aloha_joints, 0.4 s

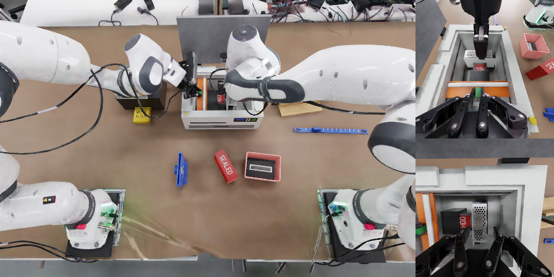R joints 60 29 -16 -102 8 132 41, 459 -61 123, 0 0 -100, -2 -100 0, 61. L joints 9 28 -47 -125 -23 162 78, 470 93 132, 0 -53 -85, -100 1 0, 14. Camera -14 35 938, 32 2 -95, 0 -100 -2
[0.155, 0.491, -0.822, -2.179, -0.394, 2.833, 1.368, 0.17, 1.044, 0.512, -0.275, -1.787, 0.145, 2.300, 0.720, 0.72]

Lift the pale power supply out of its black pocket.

[0.155, 0.491, -0.822, -2.179, -0.394, 2.833, 1.368, 0.00, 1.024, 0.573, -0.260, -1.751, 0.167, 2.319, 0.703, 0.73]
